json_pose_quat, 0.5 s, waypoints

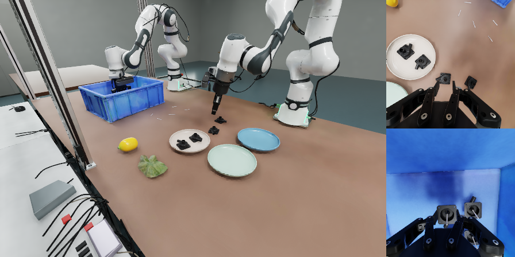R 561 -454 63, -2 0 -100, 100 6 -2, 54. L 406 233 130, -3 -24 -97, -87 -48 14, 40. Camera 1082 696 479, -64 -59 -49, -67 74 0
{"right": {"position": [0.561, -0.454, 0.063], "rotation": [0.008, -0.686, -0.728, 0.006], "gripper": 0.054}, "left": {"position": [0.406, 0.233, 0.130], "rotation": [0.111, 0.857, -0.500, 0.050], "gripper": 0.040}}

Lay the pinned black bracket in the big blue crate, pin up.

{"right": {"position": [0.563, -0.457, 0.040], "rotation": [0.002, -0.682, -0.731, 0.001], "gripper": 0.014}, "left": {"position": [0.397, 0.246, 0.084], "rotation": [0.002, 0.825, -0.565, 0.001]}}
